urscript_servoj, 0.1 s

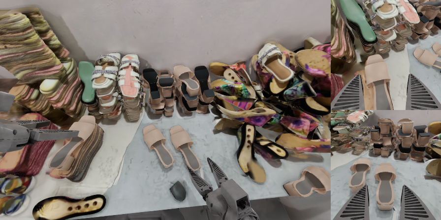R joints -93 -24 18 -137 22 -40 15, 437 -266 110, 78 25 -57, 31 -95 0, 84. L joints -5 74 49 -119 -127 62 49, 542 228 251, 47 -17 -86, -34 -94 0, 110. Camera 349 -117 644, 56 -3 -83, -3 -100 2
servoj([-1.6273, -0.4243, 0.3220, -2.3993, 0.3759, -0.7055, 0.2671]) # right
rq_move(77) # right
servoj([-0.0925, 1.2964, 0.8633, -2.0803, -2.2219, 1.0784, 0.8608]) # left
rq_move(21) # left

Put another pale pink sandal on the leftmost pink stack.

servoj([-1.6335, -0.4232, 0.3213, -2.3994, 0.3736, -0.6992, 0.2678]) # right
rq_move(73) # right
rq_move(17) # left
